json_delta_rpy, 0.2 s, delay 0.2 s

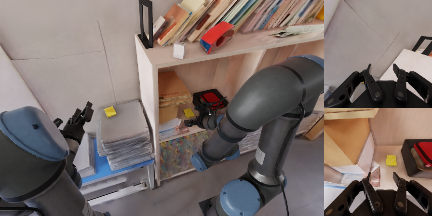R 462 -359 247, 74 11 -66, 9 -99 -6, 69. L 494 152 478, 94 -34 6, -31 -75 58, 69. Camera -116 11 993, 68 -23 -70, -32 -95 0

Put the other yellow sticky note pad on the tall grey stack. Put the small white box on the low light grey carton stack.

{"right": {"position": {"x": 20.8, "y": -4.5, "z": -12.2}, "rotation": {"roll": -1.0, "pitch": -5.5, "yaw": -2.6}}, "left": {"position": {"x": -10.1, "y": -46.2, "z": 35.8}, "rotation": {"roll": 5.6, "pitch": 0.9, "yaw": -4.2}}}
